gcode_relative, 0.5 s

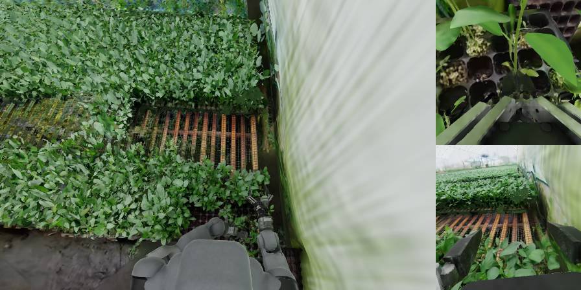R 470 -210 380, 98 13 -17, 13 -99 2, 88. L 216 -205 77, -11 -73 -67, -99 15 -1, 3. Camera 62 -2 1563, 49 3 -87, 7 -100 1

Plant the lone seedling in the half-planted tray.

T2 G91 G1 X-1.3 Y3.7 Z52.0 A0.1 B0.0 C0.1 S0.0
